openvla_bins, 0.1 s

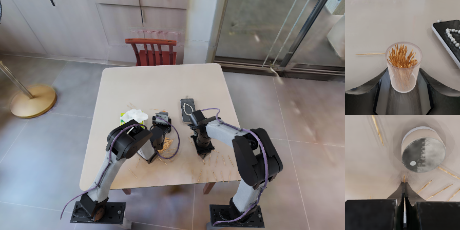R 143 195 903, -1 51 86, 97 -21 13, 1. L -43 13 1013, 16 -82 55, 99 14 -7, 42. Camera 869, 1 -57 -82

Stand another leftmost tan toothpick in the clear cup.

122 112 120 139 115 126 0 128 128 128 128 128 128 98
